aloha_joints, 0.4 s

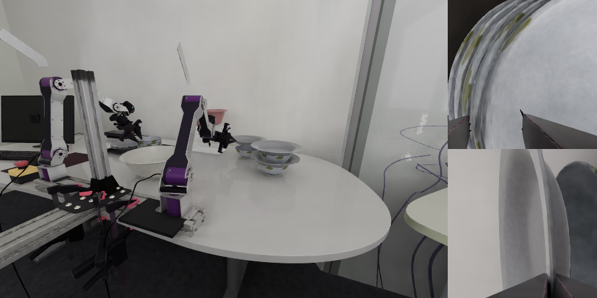R joints 14 134 87 23 45 107, 598 -262 116, 80 -51 -30, -27 15 -95, 3. L joints 2 102 66 -21 5 -83, 438 291 110, 56 -6 -83, 82 -9 56, 27. Camera -372 -583 348, 90 36 -27, 37 -93 0
[0.029, 1.772, 1.145, -0.359, 0.085, -1.447, 0.30, 0.248, 2.332, 1.518, 0.403, 0.786, 1.860, 0.04]

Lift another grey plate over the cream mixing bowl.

[0.029, 1.772, 1.145, -0.359, 0.085, -1.447, 0.31, 0.251, 2.322, 1.522, 0.404, 0.791, 1.858, 0.00]
